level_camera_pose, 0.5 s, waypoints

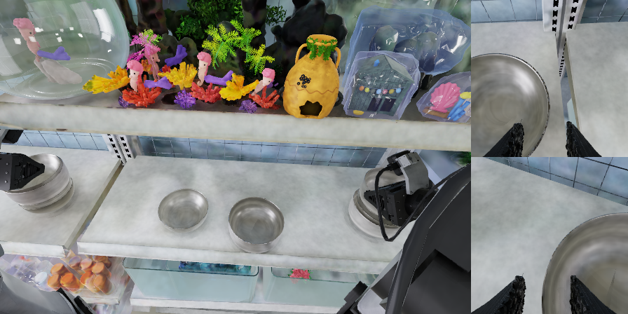R 323 418 334, -30 62 72, 93 1 38, 34. L -434 379 361, 11 68 73, 99 -2 -13, 33. Camera 555, 1 68 73, 100 -2 0
R581605333470562572593501538034 L392595340511568573599498487033

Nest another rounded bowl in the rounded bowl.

R581604333470562572593501538000 L392597344509565576599501488034
